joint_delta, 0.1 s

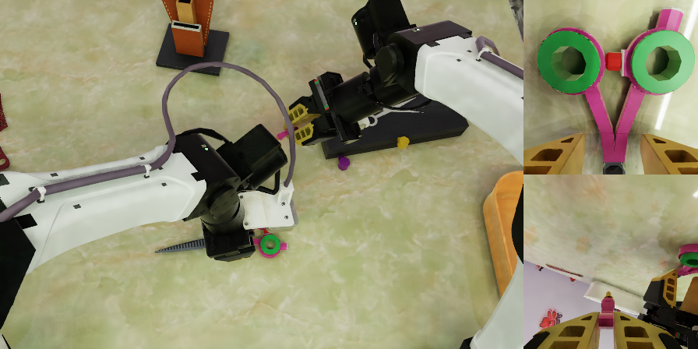R joints 18 111 82 -47 -46 85, 349 -71 117, -6 74 -67, -90 -33 -29, 7. L joints -52 108 69 -42 5 29, 219 16 22, 2 -15 -99, -98 -18 1, 36. Camera 2 3 707, 42 -4 -91, -2 -100 4

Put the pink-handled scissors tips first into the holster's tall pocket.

R500500500500500500493 L500501481524502501500
